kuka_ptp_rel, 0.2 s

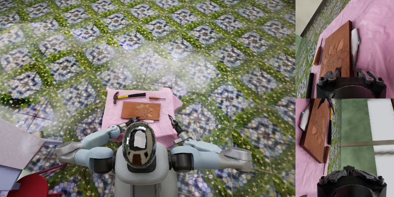R joints -63 9 -29 119 -29 -19 45, 393 -205 155, 89 45 -10, 11 0 99, 0. L joints 36 -31 38 -111 17 10 3, 416 52 20, 57 -63 -52, -65 4 -76, 33. Camera -109 -38 1377, 48 1 -88, -1 -100 -1

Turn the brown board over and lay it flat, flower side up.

L: PTP_REL {A1 -0.15, A2 3.13, A3 -0.57, A4 -3.36, A5 -3.52, A6 0.73, A7 3.14}
L: GRIP(34.4)
